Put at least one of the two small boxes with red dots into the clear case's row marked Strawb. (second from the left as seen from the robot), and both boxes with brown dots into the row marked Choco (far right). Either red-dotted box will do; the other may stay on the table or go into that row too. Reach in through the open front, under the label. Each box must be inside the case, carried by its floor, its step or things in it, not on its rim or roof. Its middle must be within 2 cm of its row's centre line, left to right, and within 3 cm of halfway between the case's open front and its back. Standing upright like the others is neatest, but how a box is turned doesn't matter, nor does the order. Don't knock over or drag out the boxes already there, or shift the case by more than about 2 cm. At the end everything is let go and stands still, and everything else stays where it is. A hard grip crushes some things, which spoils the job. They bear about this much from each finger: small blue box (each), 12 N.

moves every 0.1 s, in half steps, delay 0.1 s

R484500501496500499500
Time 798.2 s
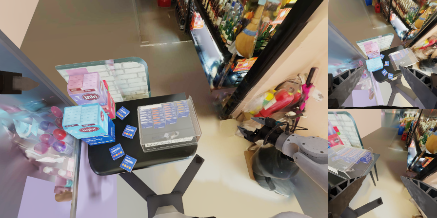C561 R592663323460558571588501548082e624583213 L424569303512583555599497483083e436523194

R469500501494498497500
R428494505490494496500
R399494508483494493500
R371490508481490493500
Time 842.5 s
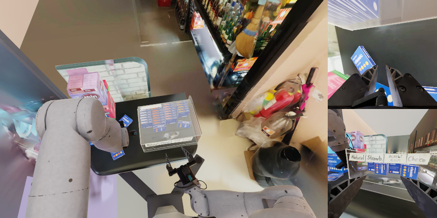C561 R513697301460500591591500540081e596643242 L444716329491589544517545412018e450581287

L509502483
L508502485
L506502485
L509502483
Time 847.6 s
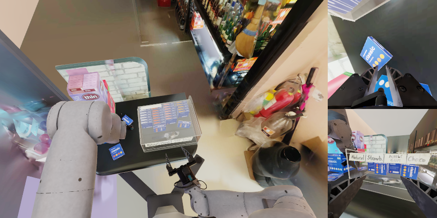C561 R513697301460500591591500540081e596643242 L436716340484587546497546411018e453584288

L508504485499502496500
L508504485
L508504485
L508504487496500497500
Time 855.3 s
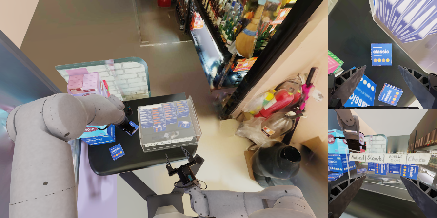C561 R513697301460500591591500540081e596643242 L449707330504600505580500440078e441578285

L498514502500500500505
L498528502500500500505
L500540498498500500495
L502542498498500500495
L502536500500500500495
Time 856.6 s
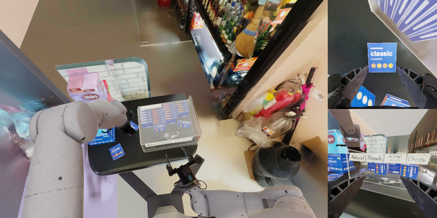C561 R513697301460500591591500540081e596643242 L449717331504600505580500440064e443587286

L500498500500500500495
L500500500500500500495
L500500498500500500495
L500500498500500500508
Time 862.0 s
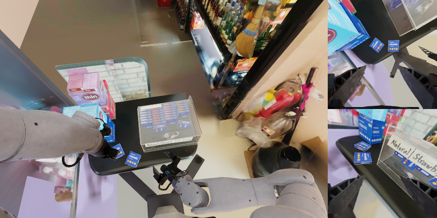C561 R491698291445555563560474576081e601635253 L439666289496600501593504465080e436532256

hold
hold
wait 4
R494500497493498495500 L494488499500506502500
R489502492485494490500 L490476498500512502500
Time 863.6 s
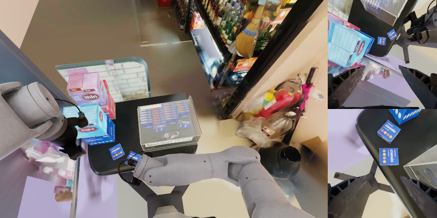C561 R468703279481597512538496593081e559635277 L425631288493600502557506418082e436520227

R410490581485494465500e315330594 L480456509502518502500
R442486600495500479500e362342551 L487472508502510502500
R472492573498500489500 L493488503
R484494552501500494500 L497494504
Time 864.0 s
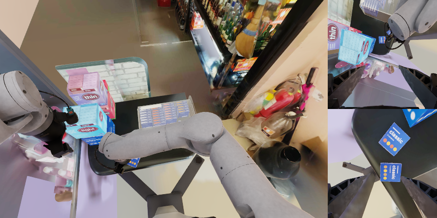C561 R455703292498600500535500594081e531612291 L422625289492600503549507413082e436519223

R493498517e470468499 L499496504
R498498510e484482499 L499498504
hold
hold
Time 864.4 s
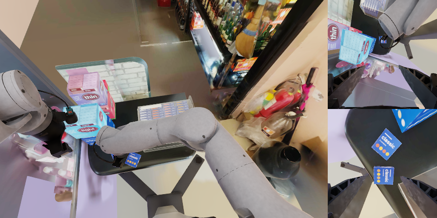C561 R455702295500600500535500594081e526606291 L422625289492600503549507413082e436519223

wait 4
R500512500
R500524502
R502542498e480502489
R502550498e474502486
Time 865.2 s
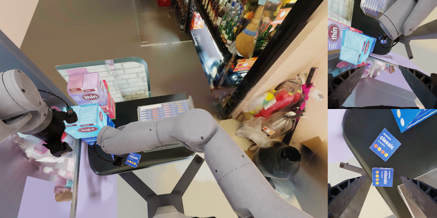C561 R454707295499600499536501593081e525607290 L422625290492600503549507413082e437519223

R503542505503500496495
R502538502500502498495
R499532494498500500495
R501524494500500500495e485502492
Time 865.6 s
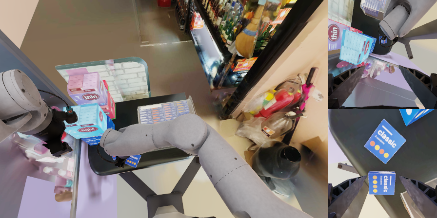C561 R455714296500600500536500593076e521609288 L422625290492600503549507413082e437519223

R499514494500500500495e488494496
R502502500500498498495
R500498502500500500495
R500500502500500500495
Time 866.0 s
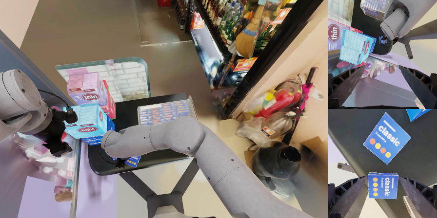C561 R454716295500600500536500593070e520609287 L422625290492600503549507413082e437519223

R500500500500500500495
R502500500500500500495
R502502498500500500495
R500500498500500500495
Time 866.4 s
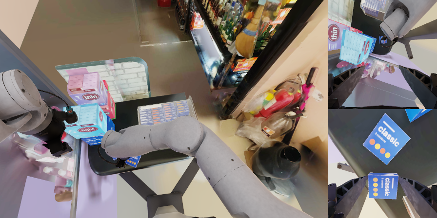C561 R454716295500600500536500593068e520609287 L422625290492600503549507413082e437519223

R500500500500500500508
hold
hold
hold
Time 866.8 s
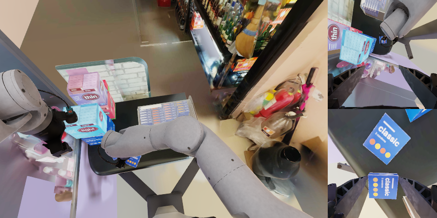C561 R454716295500600500536500593068e521608288 L422625290492600503549507413082e437519223

R503482496
R503466492
R514444466513500508500
R526434439522500516500
R553440431524498526500
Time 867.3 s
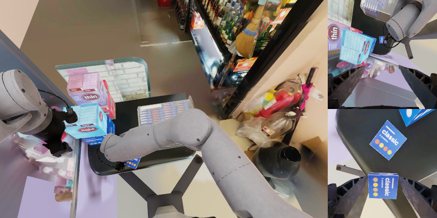C561 R457707288495599509537494593068e528603292 L422625290492600503549507413082e437519223

R571452450531500535500e591460537
R600474485530502541500e619476529
R611488513529502547500
R621498531529512547500
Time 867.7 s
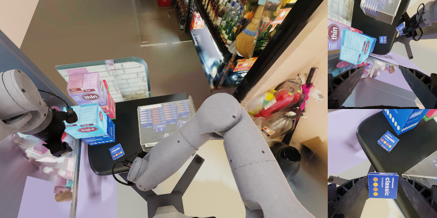C561 R471699285462587532541484590068e548598297 L422625290492600503549507413082e437519223

R621500529527518545500
R613502526528526543500
R609504525528532543500
R598504518528538541500e580590452
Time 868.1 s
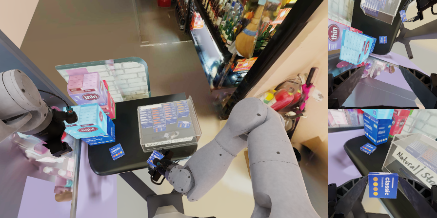C561 R491696293442557558560482578068e569606294 L422625290492600503549507413082e437519223

R596506519528542539500e581604434
R591506516526546539500
R588506518527548537500
R576504516527544535500e591604360
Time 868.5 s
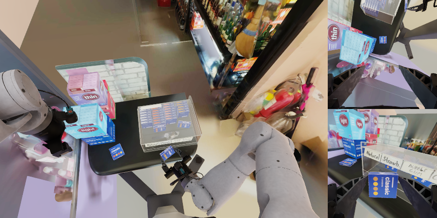C561 R506692299451523584584490553068e583624279 L422625290492600503549507413082e437519223

R586510518525546532500
R579518512521540522500
R560518507516534513500
R536514504511524506500
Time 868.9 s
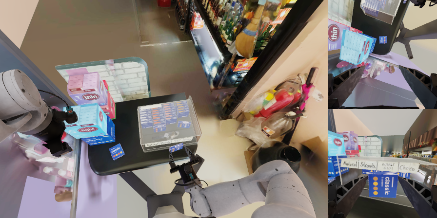C561 R519691304473498596596499527068e593640256 L422625290492600503549507413082e437519223

R520512499506516503500e495528441
R507506497502508502500
R503506496
hold
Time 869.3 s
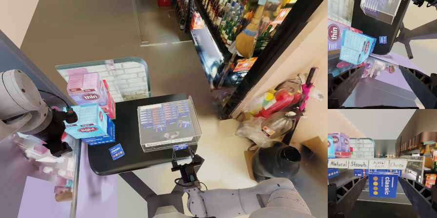C561 R522693303480495598598500521068e593644247 L422625290492600503549507413082e437519223

hold
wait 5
R498500516
R495500534
R493496556502502500500
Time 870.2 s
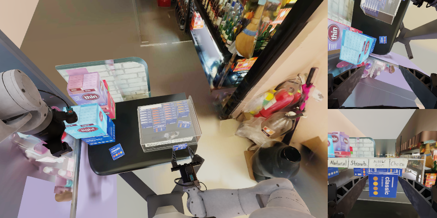C561 R521694306480496598598500520068e592645247 L422625290492600503549507413082e437519223

R491496567502504500500e489510494
R505502570502514500500e483518481
R527518563500524500500
R526520553500524500500
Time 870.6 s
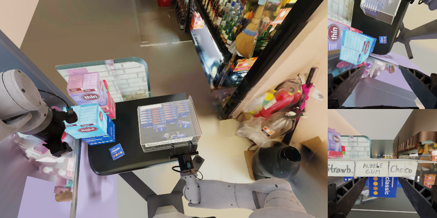C561 R523695319489495599599500512068e589647247 L422625290492600503549507413082e437519223

R526512553500526500500
R523506548500526500500e465524478
R519502544500524500500e464526470
R518510525498518502500
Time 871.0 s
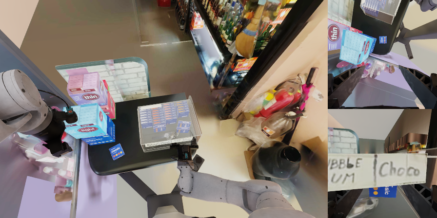C561 R528696330507494600600500493068e582650246 L422625290492600503549507413082e437519223

R509506518500508500500
R503502517
R501500518e490508484
R499498516e491508478
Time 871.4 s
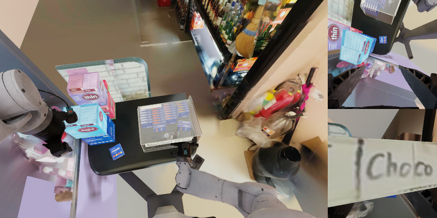C561 R529697333509494599600500491068e579652244 L422625290492600503549507413082e437519223

R505506507
R501504508
R498500512
R498498512
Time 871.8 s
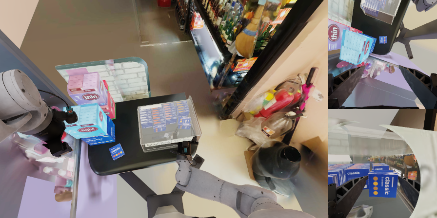C561 R529698335510494599599500490068e578653242 L422625290492600503549507413082e437519223

R498498512e493504491
R500500510e492506487
R501506504
R500506500
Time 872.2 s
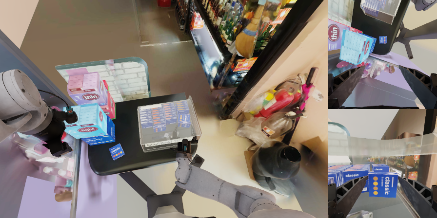C561 R529698337510494599599500490068e577654242 L422625290492600503549507413082e437519223

hold
hold
hold
R500500500500500502514
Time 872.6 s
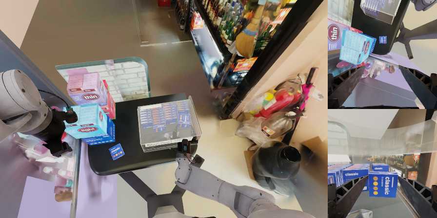C561 R529698337510494599599500490068e577654241 L422625290492600503549507413082e437519223

R500500500500500502509
hold
hold
hold
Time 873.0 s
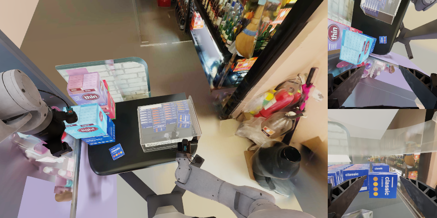C561 R529698337510494599599501490077e577654241 L422625290492600503549507413082e437519223

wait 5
R499498492
R497496481
R495498465
R494502450498498498500
R482504434496482497500
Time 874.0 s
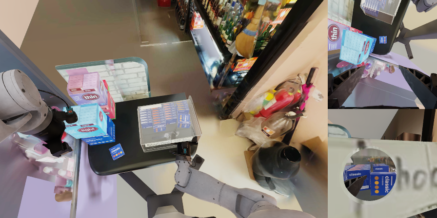C561 R528697331510494599599501490077e580653238 L422625290492600503549507413082e437519223

R473504425496468499500e553482460
R476504411494462497500e565474462
R477504399492462497500
R479500412494468497500
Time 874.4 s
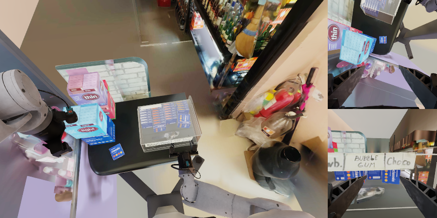C561 R522697314485498599599500515077e588650232 L422625290492600503549507413082e437519223

R487500427496474497500
R491500452498482500500
R495502467498490500500
R496500485
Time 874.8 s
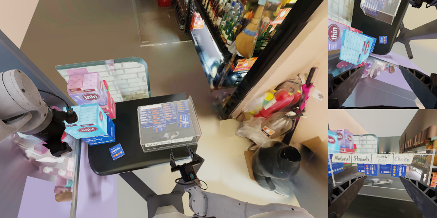C561 R519697303472499596596500528077e595646229 L422625290492600503549507413082e437519223

R499500494
hold
hold
hold
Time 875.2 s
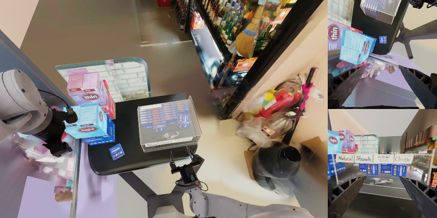C561 R519697302471500596596500529077e596645229 L422625290492600503549507413082e437519223

hold
hold
hold
hold
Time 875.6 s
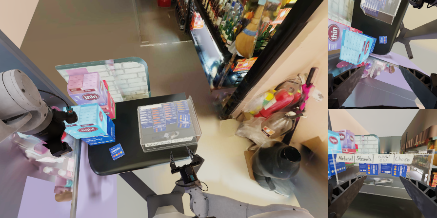C561 R519697302471500596596500529077e596645229 L422625290492600503549507413082e437519223

hold
hold
hold
hold
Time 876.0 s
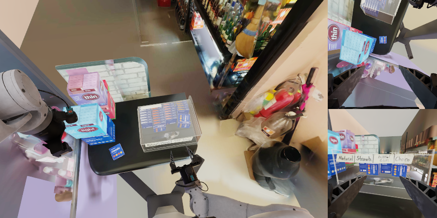C561 R519697302471500596596500529077e596645229 L422625290492600503549507413082e437519223

hold
hold
hold
hold
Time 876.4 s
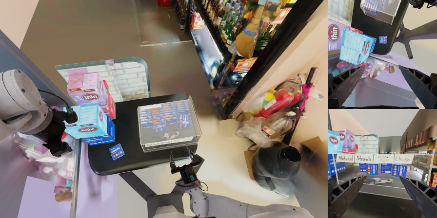C561 R519697302471500596596500529077e596645229 L422625290492600503549507413082e437519223

done
